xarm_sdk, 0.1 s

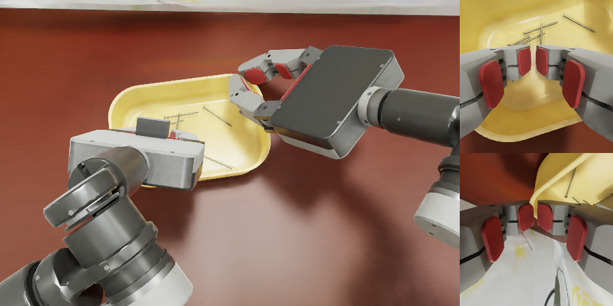R 633 54 58, 47 52 -71, -74 67 0, 9. L 551 174 15, 40 -9 -91, -22 -97 0, 16. Camera 313 112 769, 27 -5 -96, -6 -100 3
right.set_servo_cartesian([632.6, 53.7, 57.8, 180.0, 44.6, -132.3])
right.set_gripper_position(74)
left.set_servo_cartesian([551.0, 173.9, 14.6, -179.9, -24.0, -12.9])
left.set_gripper_position(129)

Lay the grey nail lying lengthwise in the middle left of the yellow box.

right.set_servo_cartesian([632.7, 53.7, 57.8, 180.1, 44.6, -132.2])
right.set_gripper_position(75)
left.set_servo_cartesian([553.2, 172.7, 14.7, -179.8, -24.5, -14.5])
left.set_gripper_position(133)
